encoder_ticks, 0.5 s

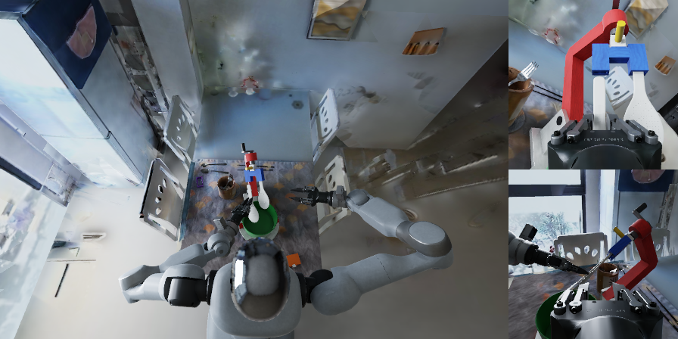R joints 69 30 -141 104 87 28 -44, 435 -162 304, 24 91 -34, 97 -26 0, 38. L joints 68 -41 18 -129 -71 -11 -35, 446 36 202, 87 -42 -26, -20 -78 60, 22. Camera -87 26 1425, 50 -1 -87, 3 -100 2
2838,2394,448,3229,3038,2361,1553,38,2817,1583,2248,584,1245,1926,1648,22

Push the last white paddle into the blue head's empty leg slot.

2838,2394,448,3229,3038,2361,1553,39,2812,1562,2257,604,1257,1922,1655,0
